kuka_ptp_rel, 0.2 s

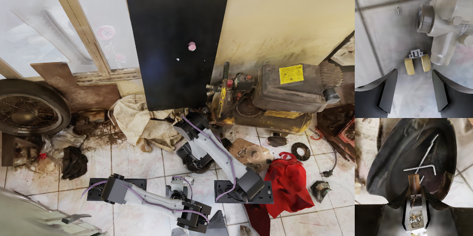R joints 41 183 59 45 28 71, 207 -118 97, 43 -24 -87, -53 -85 -3, 19. L joints -106 198 83 22 -32 -106, -1 5 23, 53 -11 -84, -5 -99 9, 63. Camera -43 20 1324, 36 0 -93, 2 -100 1

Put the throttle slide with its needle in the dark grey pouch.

R: PTP_REL {A1 0.11, A2 0.02, A3 -0.18, A4 0.10, A5 0.14, A6 0.16}
R: GRIP(0.0)
L: GRIP(62.7)
